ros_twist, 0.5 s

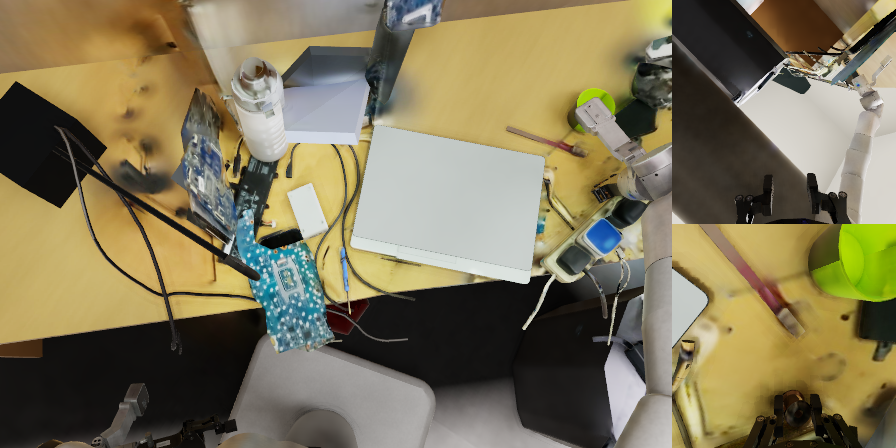R 631 -353 25, 31 -6 -95, 70 -66 27, 25. L 30 153 52, 50 -84 -19, 70 26 67, 33. Camera 189 24 1000, 23 7 -97, 30 -96 0

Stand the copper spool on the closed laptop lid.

right_twist: {linear: {x: 0.003, y: 0.005, z: 0.059}, angular: {x: 0.00, y: 0.00, z: 0.00}}
right_gripper: {position: 0.000}
left_twist: {linear: {x: 0.000, y: 0.000, z: 0.000}, angular: {x: 0.00, y: 0.00, z: 0.00}}
left_gripper: {position: 0.034}
